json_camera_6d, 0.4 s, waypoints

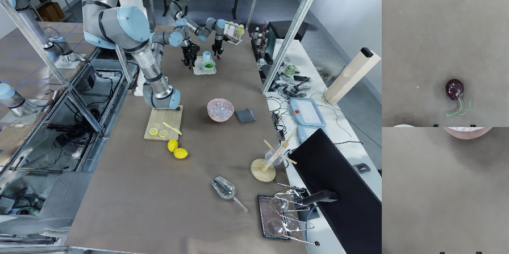R 6 -464 1272, 22 62 76, -74 61 -29, 36. L 263 -736 1701, -1 58 82, 66 61 -43, 38. Camera 1008, 1 -58 -81
{"right": {"position": [0.006, -0.464, 1.272], "rotation": [0.638, 0.496, -0.589, -0.739, 0.610, -0.286], "gripper": 0.036}, "left": {"position": [0.263, -0.736, 1.701], "rotation": [0.748, -0.538, 0.390, 0.664, 0.614, -0.427], "gripper": 0.038}}

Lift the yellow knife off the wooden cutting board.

{"right": {"position": [-0.087, -0.276, 1.295], "rotation": [0.704, 0.423, -0.571, -0.681, 0.632, -0.370], "gripper": 0.036}, "left": {"position": [0.263, -0.736, 1.701], "rotation": [0.748, -0.537, 0.390, 0.664, 0.614, -0.427], "gripper": 0.038}}
